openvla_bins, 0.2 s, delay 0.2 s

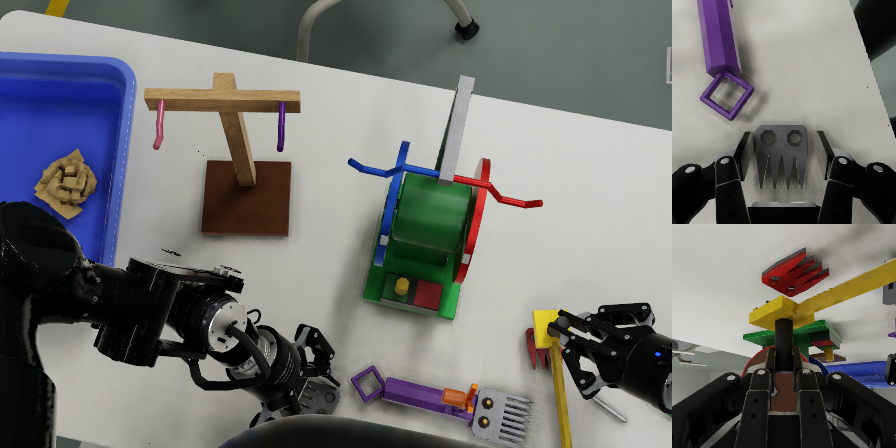R 277 123 964, -54 -27 80, -69 68 -24, 18. L -18 230 1006, 47 51 72, -43 84 -32, 60. Camera 1034, 0 -36 -93

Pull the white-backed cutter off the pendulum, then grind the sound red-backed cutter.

128 130 132 128 128 128 0 128 128 128 128 128 128 179
